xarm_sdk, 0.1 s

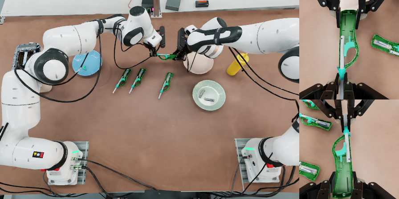R 576 -105 80, 5 53 -85, 99 -10 0, 37. L 589 19 88, -1 -24 -97, -100 2 0, 11. Camera -40 44 1050, 33 1 -95, -2 -100 -2
right.set_servo_cartesian([575.5, -104.6, 79.8, -179.9, -32.2, 84.1])
right.set_gripper_position(360)
left.set_servo_cartesian([589.0, 19.0, 88.3, 179.8, -14.0, -90.9])
left.set_gripper_position(110)

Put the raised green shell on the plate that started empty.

right.set_servo_cartesian([574.3, -105.3, 80.8, -179.9, -32.2, 84.1])
right.set_gripper_position(5)
left.set_servo_cartesian([588.9, 18.9, 88.4, 179.8, -14.0, -90.9])
left.set_gripper_position(30)
